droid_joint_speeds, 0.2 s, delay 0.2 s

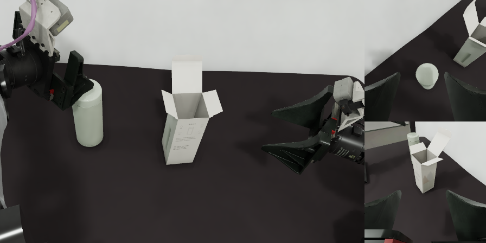R joints 23 44 18 22 -38 -2, 217 -102 208, 47 88 -5, 88 -47 -1, 87. L joints 16 67 52 -19 56 32, 330 269 233, 67 -67 -32, -71 -70 -4, 86. Camera -119 194 687, 58 -20 -79, -11 -98 17

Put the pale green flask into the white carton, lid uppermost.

[0.00, 0.00, 0.00, 0.00, 0.00, 0.00, 0.00, -0.11, 0.10, -0.17, 0.32, -0.09, -0.05, 0.00]
